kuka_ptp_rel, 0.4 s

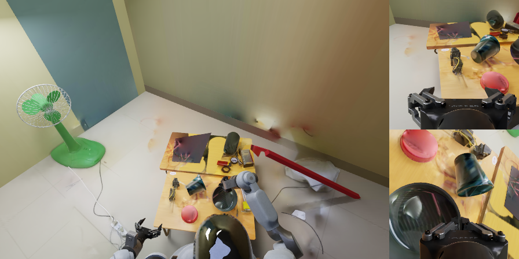R joints -38 67 4 101 -45 -10 -83, 532 -64 125, 35 39 -85, 85 26 46, 7. L joints 115 -82 -73 -137 -13 34 46, 300 313 161, 79 -24 -57, -28 -96 2, 102. Camera -128 44 1321, 70 3 -72, 2 -100 -3

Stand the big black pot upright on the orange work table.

R: PTP_REL {A1 22.10, A2 -3.40, A3 -25.92, A4 -19.78, A5 20.38, A6 -9.67, A7 -3.04}
R: GRIP(0.1)
